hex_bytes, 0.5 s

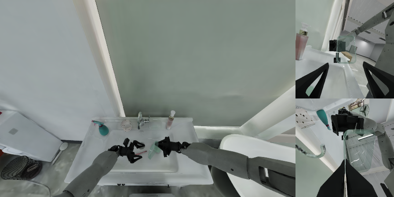R 66 696 258, -98 -19 6, 0 -29 -96, 2. L -33 733 225, 96 -28 -7, -17 -35 -92, 89. Base. Camera 1039, 1 71 71, 100 -1 0

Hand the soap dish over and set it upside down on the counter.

800800800800800800FFF7DF8128307F37F57F2000800800800
